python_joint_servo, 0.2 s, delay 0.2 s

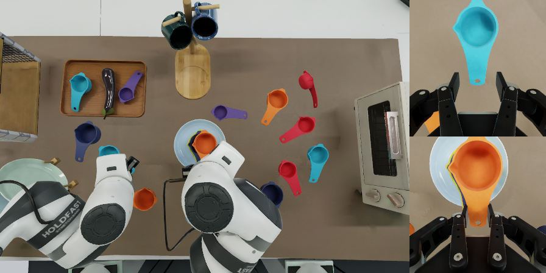R joints 23 8 20 -118 -13 131 48, 445 -15 118, 15 0 -99, 8 -100 1, 34. L joints -18 -10 -13 -147 30 140 -100, 431 262 63, 23 27 -93, 77 -64 0, 55. Camera 461 -5 753, 11 0 -99, 0 -100 0
right.servo_j([0.398, 0.135, 0.353, -2.064, -0.226, 2.284, 0.830])
right.gripper.move(0.034)
left.servo_j([-0.319, -0.177, -0.226, -2.569, 0.520, 2.438, -1.750])
left.gripper.move(0.055)

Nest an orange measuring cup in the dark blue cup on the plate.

right.servo_j([0.406, 0.182, 0.355, -2.025, -0.225, 2.293, 0.838])
right.gripper.move(0.000)
left.gripper.move(0.054)
